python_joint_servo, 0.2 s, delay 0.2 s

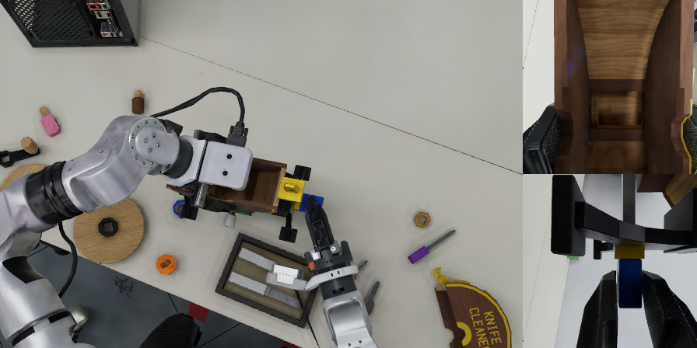R joints -36 -52 65 -23 -48 30 -13, 328 -27 134, 79 61 4, -15 13 98, 14. L joints -87 71 -55 -11 -46 50 -59, 306 80 189, 20 -57 -80, -98 -15 -14, 62. Camera 105 -38 942, 28 11 -95, 37 -93 0
right.servo_j([-0.636, -0.914, 1.136, -0.394, -0.834, 0.531, -0.220])
right.gripper.move(0.014)
left.servo_j([-1.520, 1.239, -0.955, -0.191, -0.798, 0.873, -1.029])
left.gripper.move(0.062)

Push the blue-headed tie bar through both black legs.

right.servo_j([-0.575, -0.962, 1.134, -0.454, -0.859, 0.547, -0.240])
right.gripper.move(0.033)
left.servo_j([-1.520, 1.236, -0.955, -0.191, -0.803, 0.871, -1.031])
left.gripper.move(0.022)
